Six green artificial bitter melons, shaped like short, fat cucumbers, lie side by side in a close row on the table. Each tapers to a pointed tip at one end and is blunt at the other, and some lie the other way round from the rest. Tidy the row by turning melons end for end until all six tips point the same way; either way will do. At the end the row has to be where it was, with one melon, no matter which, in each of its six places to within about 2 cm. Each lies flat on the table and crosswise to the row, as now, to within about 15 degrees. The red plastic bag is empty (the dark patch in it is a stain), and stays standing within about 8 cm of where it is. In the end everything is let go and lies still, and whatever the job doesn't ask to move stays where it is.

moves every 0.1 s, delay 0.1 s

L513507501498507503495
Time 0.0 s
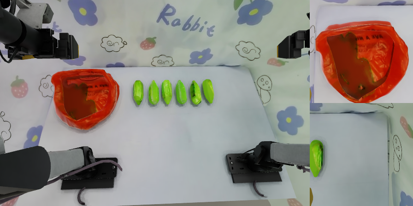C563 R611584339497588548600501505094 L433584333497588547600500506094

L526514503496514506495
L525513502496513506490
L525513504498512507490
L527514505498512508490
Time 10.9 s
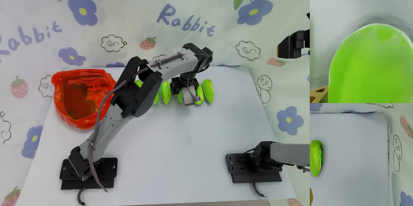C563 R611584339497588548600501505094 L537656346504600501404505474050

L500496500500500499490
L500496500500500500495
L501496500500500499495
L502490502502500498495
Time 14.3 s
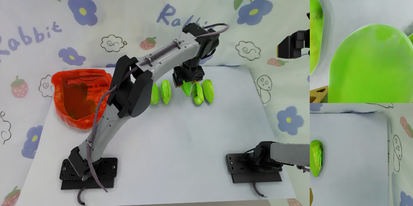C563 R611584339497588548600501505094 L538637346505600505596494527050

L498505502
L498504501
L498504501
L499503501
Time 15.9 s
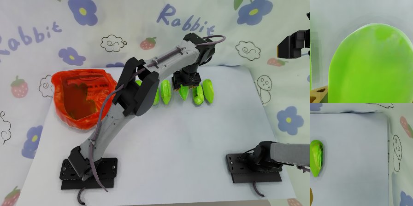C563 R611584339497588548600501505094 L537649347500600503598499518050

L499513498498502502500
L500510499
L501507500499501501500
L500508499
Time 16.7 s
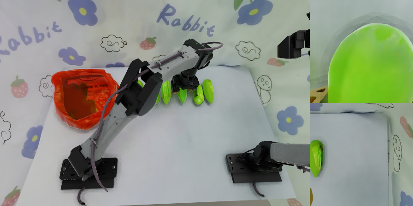C563 R611584339497588548600501505094 L537655347497600501599502517050

hold
L501498499
L500498499
L501498499
L502498500
L502498500
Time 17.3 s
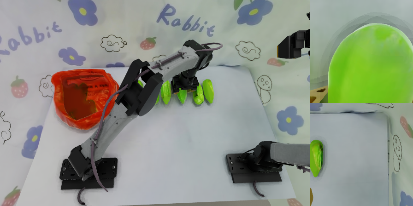C563 R611584339497588548600501505094 L537656347497600500599503517050

L501498500
hold
hold
L501499500500501500514
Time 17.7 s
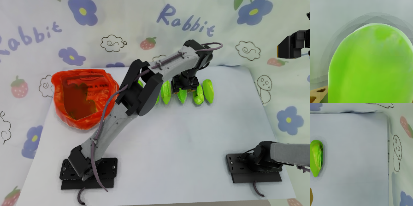C563 R611584339497588548600501505094 L537656347497600500599503516050

L501499500500500500505
hold
hold
L500495499500500499500
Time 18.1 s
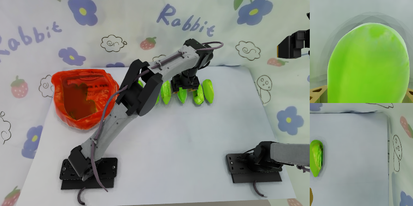C563 R611584339497588548600501505094 L537655347497600501599502516055

L501489500501500498500
L501476500503500497500
L502464501504500495500
L503452502506500493500
L506439505509500490500
L507438506510500489500
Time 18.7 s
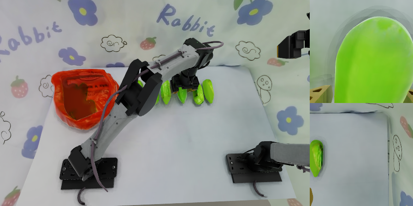C563 R611584339497588548600501505094 L537653347497600501599503516055

L506443505509500489500
L511456500507500492500
L516467495504500495500
L526475495506505493500
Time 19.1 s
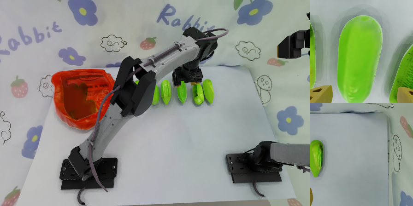C563 R611584339497588548600501505094 L538640348504600507599495516055

L534489494507510492500
L532502492506512495500
L521504492503509497500
L517505494503508498500
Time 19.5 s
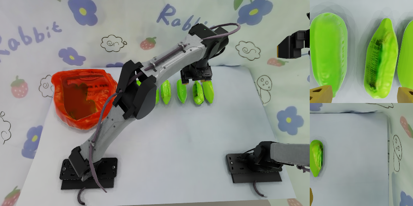C563 R611584339497588548600501505094 L547635347513598514599486507055

L516504496503508498500
L515505494503508498500
L515506494502508499500
L512505493502507499500
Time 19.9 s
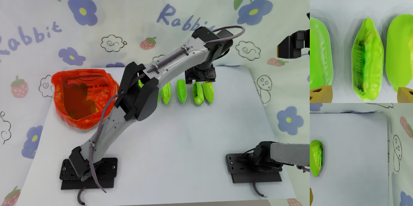C563 R611584339497588548600501505094 L552636347517597517599483500055

L512503494502507499500
L513502495502506498500
L512502494502506498500
L511502495502505498500
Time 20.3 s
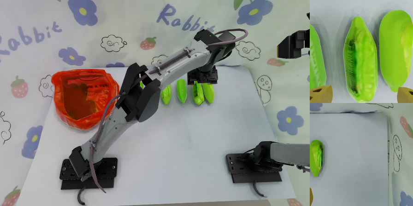C563 R611584339497588548600501505094 L554636347519597518598482495055

L507503494506526504500
L504503494511548509500
L504502495516565513500
L504502495518574514500
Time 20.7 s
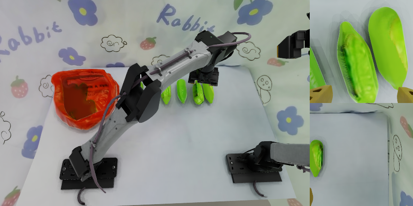C563 R611584339497588548600501505094 L556636347521596519594486469055

L504502495519578515500
L504500495520580515500
L505499495520581515500
L505500495520582515500
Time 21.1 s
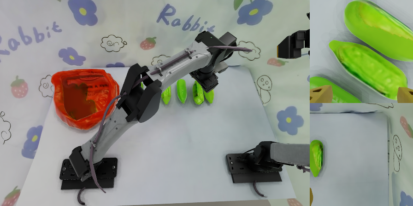C563 R611584339497588548600501505094 L555637347522596519549506413055

L505499495521582515500
L505499495521582515500
L505499494521582515500
L504499494520582515500
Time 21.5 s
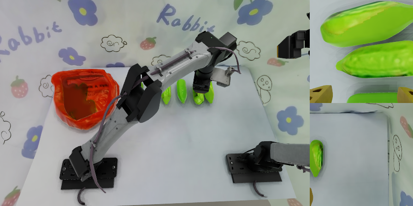C563 R611584339497588548600501505094 L555637347524595519471525408055

L504499494520582515500
L504498494520582515500
L504498494514560511500
L504497494509537506500
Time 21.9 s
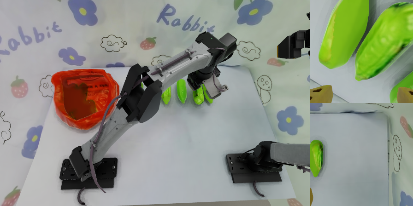C563 R611584339497588548600501505094 L555638348524596517413529460055

L504497494504519502500
L504498493501510500500
L504498493500506500500
L504497493500504499500
